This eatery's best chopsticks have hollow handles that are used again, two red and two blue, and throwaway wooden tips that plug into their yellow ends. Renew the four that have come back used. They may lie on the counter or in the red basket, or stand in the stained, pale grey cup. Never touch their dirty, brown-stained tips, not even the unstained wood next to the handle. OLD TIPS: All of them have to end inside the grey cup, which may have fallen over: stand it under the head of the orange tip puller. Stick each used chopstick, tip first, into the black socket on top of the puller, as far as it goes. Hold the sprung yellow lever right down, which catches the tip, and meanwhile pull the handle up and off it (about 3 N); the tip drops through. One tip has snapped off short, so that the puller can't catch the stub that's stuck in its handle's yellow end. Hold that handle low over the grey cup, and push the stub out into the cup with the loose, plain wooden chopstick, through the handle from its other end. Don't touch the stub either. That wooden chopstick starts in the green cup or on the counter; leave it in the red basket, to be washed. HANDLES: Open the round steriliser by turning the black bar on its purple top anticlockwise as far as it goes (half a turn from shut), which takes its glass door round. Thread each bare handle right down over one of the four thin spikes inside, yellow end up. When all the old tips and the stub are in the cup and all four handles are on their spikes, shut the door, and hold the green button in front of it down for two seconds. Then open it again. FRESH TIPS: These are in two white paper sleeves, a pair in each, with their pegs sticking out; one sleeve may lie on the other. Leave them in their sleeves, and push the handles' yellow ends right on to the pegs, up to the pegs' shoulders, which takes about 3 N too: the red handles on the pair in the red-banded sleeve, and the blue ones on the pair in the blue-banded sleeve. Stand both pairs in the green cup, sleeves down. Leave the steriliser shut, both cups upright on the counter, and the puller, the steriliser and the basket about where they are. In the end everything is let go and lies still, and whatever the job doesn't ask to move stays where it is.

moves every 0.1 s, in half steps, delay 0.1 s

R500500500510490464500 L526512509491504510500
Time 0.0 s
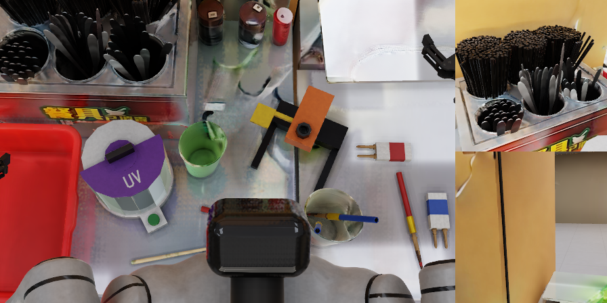C571 R588718379473524593596502527066e593736269 L405721330532559574591501459066e401711244

R500500500520482429500 L551524521483508517500
R500500500517484439500 L549518521487510517500
R502500500519484433500 L547514522485510519500
R502500500524478415500 L555518525481512523500
R502500498515484443500 L541508520487512519500
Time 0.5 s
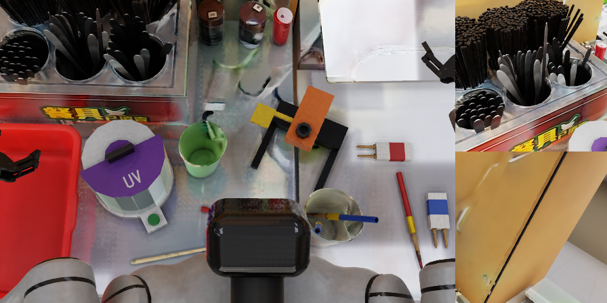C571 R587718379473524593574444536066e595735267 L417726334528573563588506453066e396706249

R502500500517484439500 L537508518487512519500
R502500500525478411500 L549514523479514521500
R500502498527476401500 L561512527477520525500
R502500500529474399500 L557508529479520527500
R502502500527474401500 L533500520498554538500
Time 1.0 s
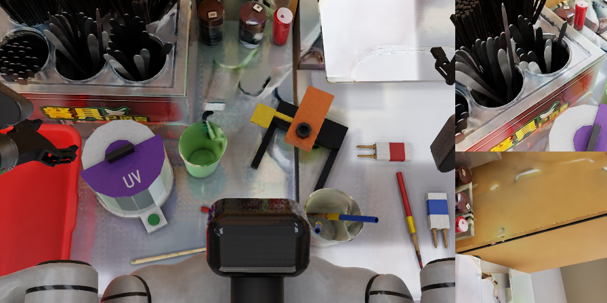C571 R587718379473524593505404527066e598733264 L430731339521587544580510441066e388691266

R504500500527476403500 L507490512518588547500
R502500498527474401500 L498498502520594545500
R502500498527474399500 L500500500520594543500
R502500500529474401500 L502500500520594543500
R502500500529474401500 L502500500520594543500
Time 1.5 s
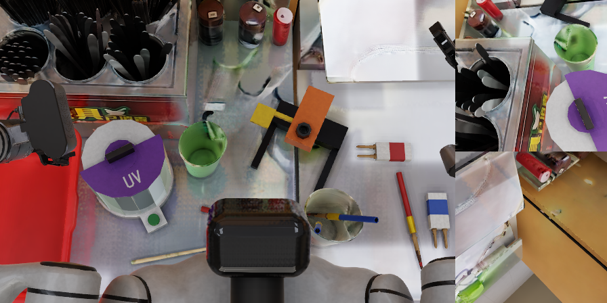C571 R587718379473524593416447490066e603729259 L433730341518589541495543410066e388687277

R502500500527476401482 L502500502520594543500
R502500500527476401482 L500500502518594543500
R502500500527474399488 L500498502520594545464
R502500498527474401500 L500498500520594545464
R502500498527474401500 L502500500520594543475
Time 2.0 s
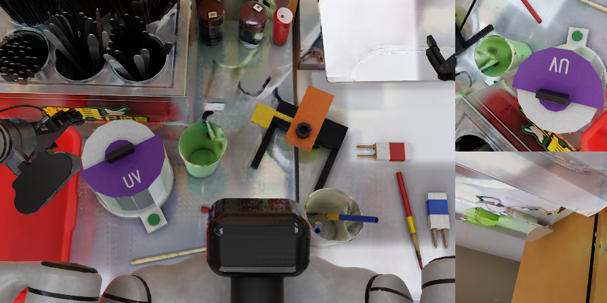C571 R587718379474524593411532467048e607726256 L433730341518589541419537454047e389689280

R502502500527474401500 L502500502518594543492e500496498
R502502500527474401500 L500500500518594543500e498492496
R502500500527474401500 L498498500520594545500
R489510481501482440500 L498500500520594545500
R476518465473492479500 L500500500520596543500
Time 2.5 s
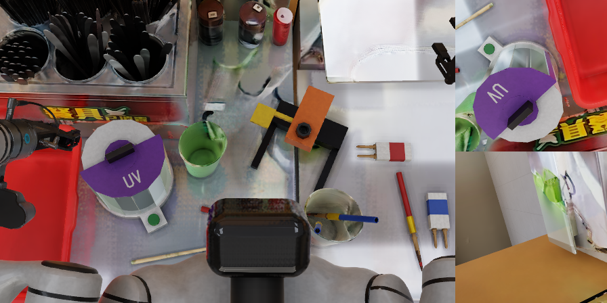C571 R587718379474526593477592468048e612719254 L433730341518589541409498542030e389689282

R476518465465492480500 L524506509500560530500e504464536
R481508475467492476500 L545514518481524519500e514428579
R481502477467494476500 L555506529479518519500
R479500477467494476500 L555506529481518517500
R477498475469494474500 L559512529479520517500
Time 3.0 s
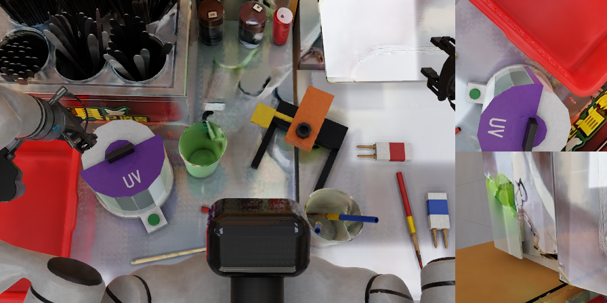C571 R581722371476556579492580441048e624700264 L441734343512596526436487576030e394680297

R473500473469494472500 L563520527477520515500
R472502467473494473500 L559534523479520513500e572490582
R472500465475496475500 L549550519479518511500e567502564
R479500473483498481500 L533538514486512507500
R474500469483498479500 L522546505490508503500
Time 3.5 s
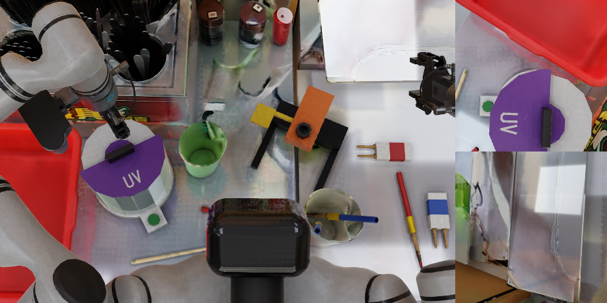C571 R575724362487578561508562422048e626675283 L453742349502600505449496586030e410677317

R465510450477498477500 L510562501490508503500
R472498467487494483500 L506550500492504502500
R472500467489494485500 L504520500
R469516450481500483500
R460510452481496485500
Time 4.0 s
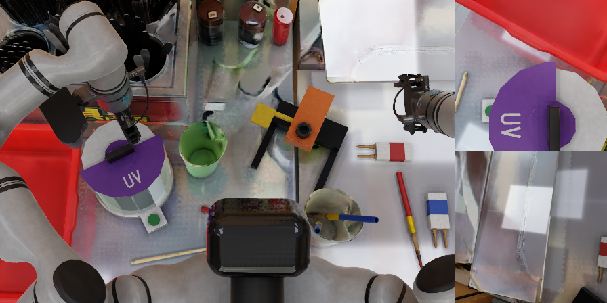C571 R569727351500589546516546412048e618662298 L455752349500600500453500588030e414682321

R460510452483494487500
R461518446483496485500 Le496490498
R457522442481494485500 Le496490498
R470512464488494491500
R474514463490496491500
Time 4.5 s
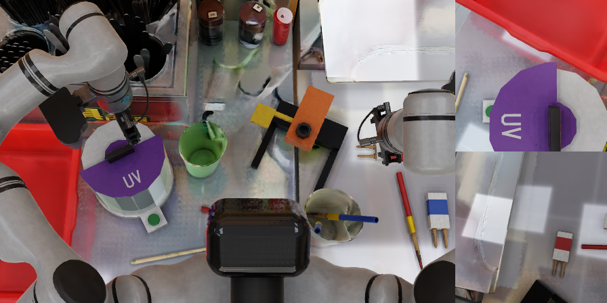C571 R560732338510594531521529407048e603658315 L455752349500600499453501588030e414681320

R473522451487498489500
R461528440483494489500
R474518463488496493500
R478526465488496493500
R478536459487498489500
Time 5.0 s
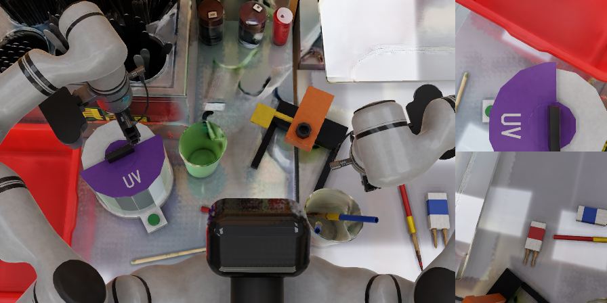C571 R553738327518596520523516404048e589660324 L455752349500600500453500588030e414681320

R472540455484496491500
R478530467488496493500
R487530481492498496500
R492530492494498496500
R494530494494500498500
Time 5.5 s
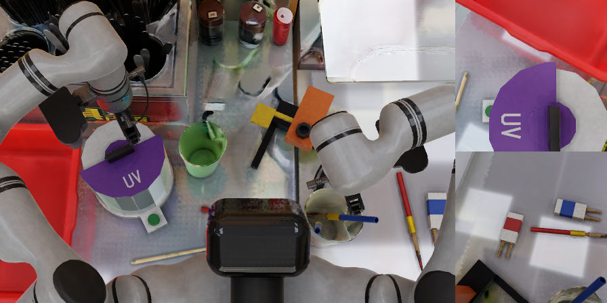C571 R549745320523597512526506404048e579664329 L455752349500600500453500588030e414681320

R494524494
R496520494496500498500
R498516496
R498514496
R498512496498500500500
